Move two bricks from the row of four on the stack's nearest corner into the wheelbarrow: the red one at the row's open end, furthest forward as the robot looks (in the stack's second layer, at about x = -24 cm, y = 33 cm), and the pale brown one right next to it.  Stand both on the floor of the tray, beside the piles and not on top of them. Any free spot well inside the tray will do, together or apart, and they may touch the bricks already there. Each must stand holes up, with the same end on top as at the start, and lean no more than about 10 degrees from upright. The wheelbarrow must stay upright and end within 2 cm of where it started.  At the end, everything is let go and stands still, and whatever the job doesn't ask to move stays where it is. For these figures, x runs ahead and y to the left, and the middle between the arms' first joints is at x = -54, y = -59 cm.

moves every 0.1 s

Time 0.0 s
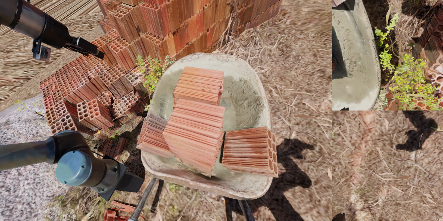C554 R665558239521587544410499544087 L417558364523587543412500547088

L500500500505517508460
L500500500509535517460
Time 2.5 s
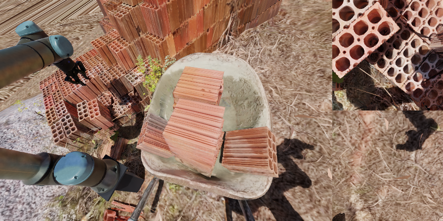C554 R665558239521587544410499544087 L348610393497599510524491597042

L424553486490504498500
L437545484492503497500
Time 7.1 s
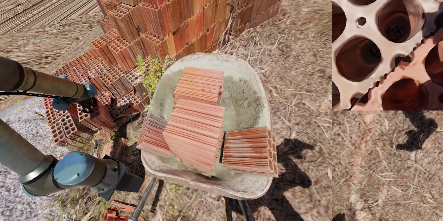C554 R665558239521587544410499544087 L326670386497600505529496596035

L500499500
hold
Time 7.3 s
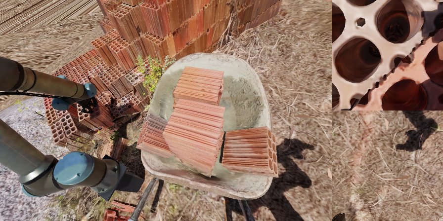C554 R665558239521587544410499544087 L326670386497600505529496596035

L500498500500500500495
L500498500500500500495
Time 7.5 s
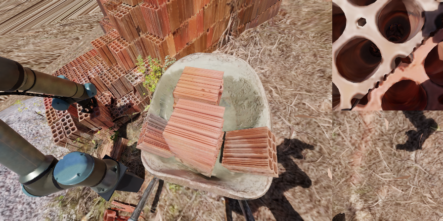C554 R665558239521587544410499544087 L326670386497600504529497596034

L500497500500500500488
L500497500500500500489
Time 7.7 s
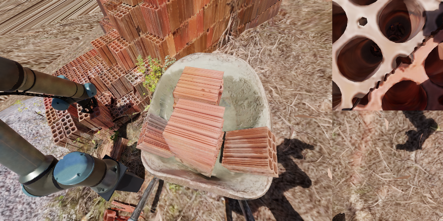C554 R665558239521587544410499544087 L326669386497600504529497596033

L500495501501500500489
L500493502501500500489
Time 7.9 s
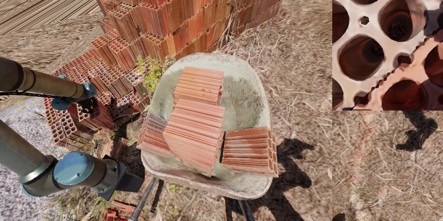C554 R665558239521587544410499544087 L326669385497600504529497596033

L500489502
L500486502
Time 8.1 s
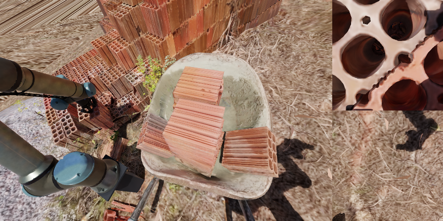C554 R665558239521587544410499544087 L326668385498600504529497596033

L500478502
L500472502
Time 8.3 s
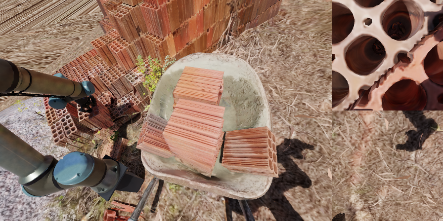C554 R665558239521587544410499544087 L326664385498600504529497596033

L500463501
L500458502
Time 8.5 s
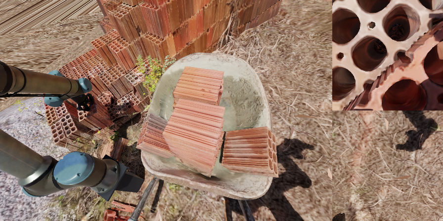C554 R665558239521587544410499544087 L327658384498600504529497596033

L500449501
L500445501
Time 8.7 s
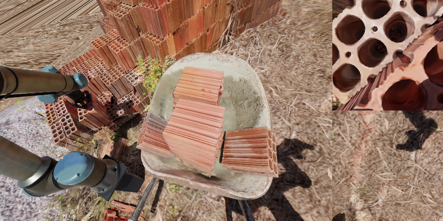C554 R665558239521587544410499544087 L327650384498600504529497596033

L501441500
L501442500
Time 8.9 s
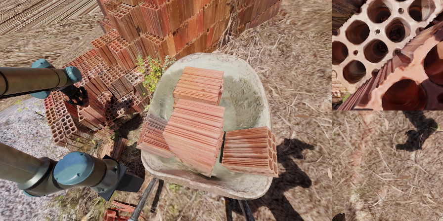C554 R665558239521587544410499544087 L327640384498600504529497596033

L501441500
L501441500
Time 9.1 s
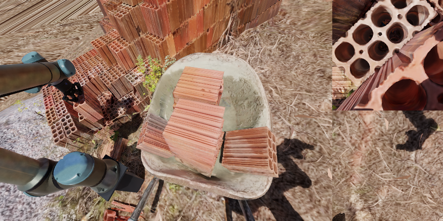C554 R665558239521587544410499544087 L327630383498600504529497596032

L500441500
L500442500
